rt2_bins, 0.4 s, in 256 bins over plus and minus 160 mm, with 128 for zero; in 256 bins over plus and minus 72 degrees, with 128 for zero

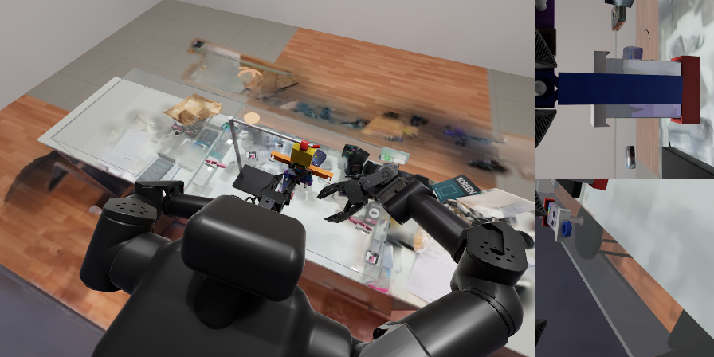R 394 -112 125, -45 64 -63, -83 -55 3, 83. L 439 45 164, 93 -3 -35, 4 100 0, 35. Camera 22 -66 894, 46 21 -86, 41 -91 0

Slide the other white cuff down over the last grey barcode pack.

0 128 128 128 128 128 128 50 112 128 131 128 128 128 167
